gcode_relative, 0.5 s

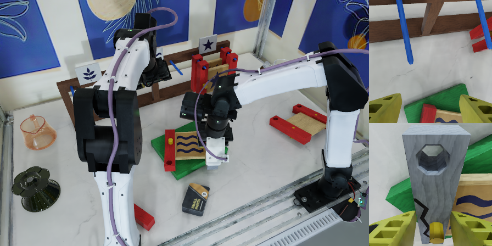R 257 -42 65, 24 -7 -97, 37 93 2, 33. L 445 72 216, 50 -27 -82, -18 -96 21, 57. Camera -200 257 693, 65 -29 -70, -41 -91 0

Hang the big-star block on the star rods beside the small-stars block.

T1 G91 G1 X0.7 Y0.4 Z0.0 A0.0 B0.0 C0.0 S0.0
T2 G91 G1 X-0.1 Y0.0 Z-0.3 A0.0 B0.0 C0.0 S57.5
